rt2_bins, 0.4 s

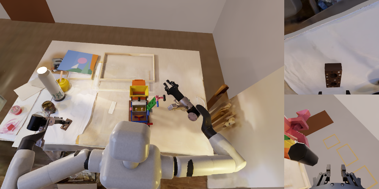R 497 -173 297, 66 70 28, 12 -47 88, 24. L 303 499 62, 47 -16 -87, 32 95 -1, 56. Camera -195 -36 1152, 57 1 -82, 6 -100 3

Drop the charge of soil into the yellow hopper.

0 128 128 128 128 128 128 165 135 125 115 127 129 127 52
